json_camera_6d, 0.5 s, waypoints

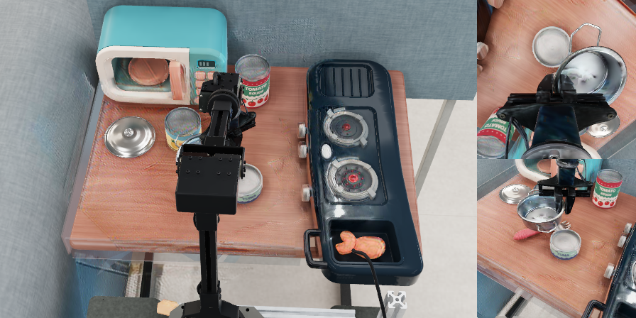R -16 -22 1236, 0 56 83, -87 41 -28, 8. Camera 1102, 0 -56 -83
{"arm": {"position": [-0.016, -0.022, 1.236], "rotation": [0.500, 0.717, -0.485, -0.866, 0.412, -0.284], "gripper": 0.008}}

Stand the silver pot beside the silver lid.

{"arm": {"position": [-0.121, 0.000, 1.239], "rotation": [0.528, 0.705, -0.473, -0.849, 0.440, -0.291], "gripper": 0.000}}
